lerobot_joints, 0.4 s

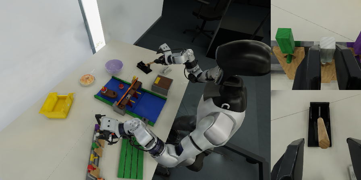R joints -39 -31 -23 -18 91 80 -78, 359 -261 152, 79 -30 -53, -34 -94 1, 42. L joints -36 35 18 -11 -66 64 58, 382 311 138, 78 44 -44, 49 -87 1, 13. Camera 143 435 701, 31 -56 -77, -88 -48 0
{"right_j1.pos": -39.4, "right_j2.pos": -31.1, "right_j3.pos": -23.0, "right_j4.pos": -17.9, "right_j5.pos": 91.4, "right_j6.pos": 79.9, "right_j7.pos": -77.8, "right_grip.pos": 51, "left_j1.pos": -35.6, "left_j2.pos": 35.0, "left_j3.pos": 17.7, "left_j4.pos": -11.1, "left_j5.pos": -66.1, "left_j6.pos": 63.6, "left_j7.pos": 57.8, "left_grip.pos": 15}

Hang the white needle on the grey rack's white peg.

{"right_j1.pos": -39.4, "right_j2.pos": -31.1, "right_j3.pos": -23.0, "right_j4.pos": -17.9, "right_j5.pos": 91.4, "right_j6.pos": 79.9, "right_j7.pos": -77.8, "right_grip.pos": 51, "left_j1.pos": -36.3, "left_j2.pos": 35.4, "left_j3.pos": 17.1, "left_j4.pos": -9.9, "left_j5.pos": -65.0, "left_j6.pos": 62.6, "left_j7.pos": 56.7, "left_grip.pos": 0}
